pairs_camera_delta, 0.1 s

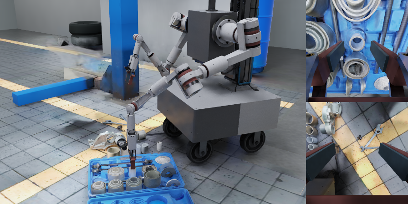R -174 -132 2172, -26 94 23, -32 -31 89, 78. L -109 330 1644, 1 94 34, -18 -33 93, 52. Camera 980, 0 -94 -34

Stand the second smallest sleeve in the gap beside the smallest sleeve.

R: rotation rx=+0.1 ry=-0.1 rz=-0.1 | L: position x=+0 y=+13 z=+5 rotation rx=+0.0 ry=+0.0 rz=-0.1 grip=-1
